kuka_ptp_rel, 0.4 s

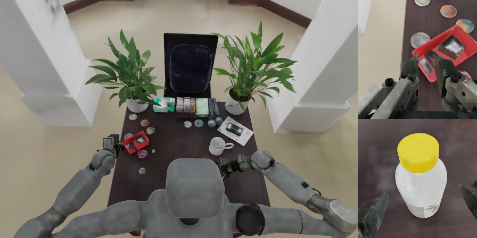R joints -131 2 83 125 47 -9 -52, 279 -131 118, 0 76 -65, 100 0 0, 88. L joints -42 14 75 -135 -109 36 -38, 427 373 169, 71 1 -70, 1 -100 0, 19. Camera -154 47 1286, 56 0 -83, 3 -100 2

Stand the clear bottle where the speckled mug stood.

R: PTP_REL {A1 -0.81, A2 -1.64, A3 -0.84, A4 0.35, A5 0.25, A6 0.32, A7 2.57}
R: GRIP(88.2)
L: GRIP(19.3)
